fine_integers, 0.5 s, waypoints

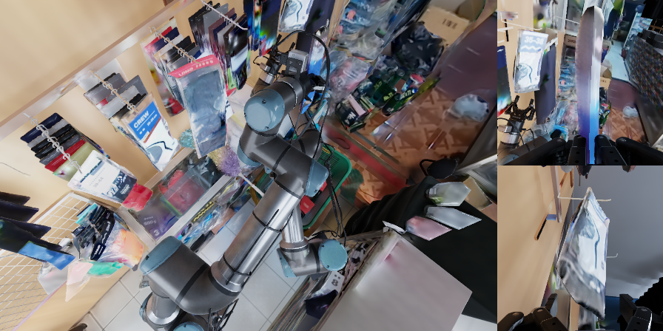R 918 -628 351, 29 -67 68, -94 -32 9, 79. L 492 -400 671, 39 -78 -49, -83 -53 18, 7. Camera 139 -9 1252, 31 -16 -94, -47 -88 0
91849,-62763,35141,8253,-4747,17441,7925,49240,-40047,67127,20539,-9879,10625,726

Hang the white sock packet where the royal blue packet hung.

93744,-65333,37526,8252,-4758,17437,7765,49236,-40046,67154,20560,-9877,10617,32
